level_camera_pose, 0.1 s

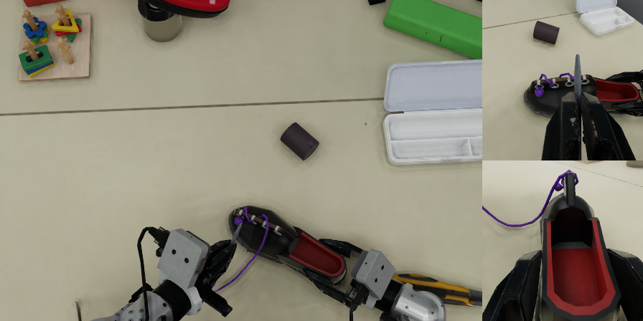R 115 894 187, -85 18 50, 51 1 86, 49. L -17 799 181, 61 41 68, 79 -24 -57, 5. Camera 930, 0 93 36, 100 0 0
R529724297415518550551501586049 L496700295561541568579476443005

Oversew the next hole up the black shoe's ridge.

R529723297415518550551501586007 L498711295560558554579467448000
